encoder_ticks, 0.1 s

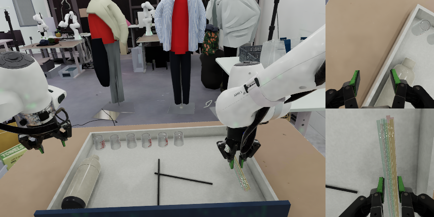R joints 22 0 -4 -135 0 135 20, 474 -258 48, -1 0 -100, 0 -100 0, 22. L joints -50 -29 34 -147 47 131 -76, 469 341 158, 37 20 -91, 49 -87 0, 54. Camera -97 -48 556, 89 4 -45, 1 -100 -7
2297,2050,2007,513,2043,3579,2276,22,1479,1722,2440,377,2581,3540,1188,54

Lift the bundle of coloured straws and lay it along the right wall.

2293,2066,2005,498,2041,3615,2270,0,1479,1722,2440,377,2581,3540,1188,55
